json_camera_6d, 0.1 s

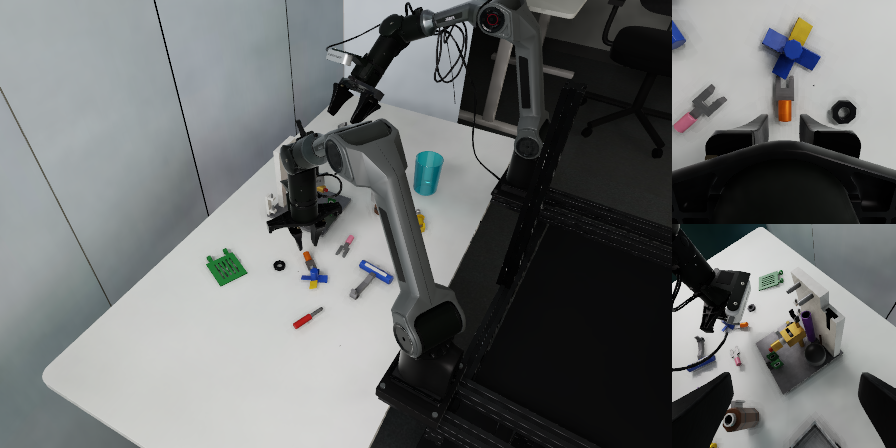R 19 -263 1205, -54 84 9, -49 -40 77, 100. L -65 38 1118, 2 76 65, -92 26 -28, 27. Camera 851, 0 -73 -69
{"right": {"position": [0.019, -0.263, 1.205], "rotation": [-0.684, -0.371, -0.628, -0.493, -0.400, 0.773], "gripper": 0.100}, "left": {"position": [-0.065, 0.038, 1.118], "rotation": [0.381, 0.597, -0.706, -0.924, 0.260, -0.279], "gripper": 0.027}}

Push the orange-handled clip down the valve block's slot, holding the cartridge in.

{"right": {"position": [0.019, -0.263, 1.205], "rotation": [-0.684, -0.369, -0.629, -0.494, -0.400, 0.772], "gripper": 0.100}, "left": {"position": [-0.065, 0.039, 1.118], "rotation": [0.381, 0.598, -0.706, -0.925, 0.259, -0.280], "gripper": 0.028}}
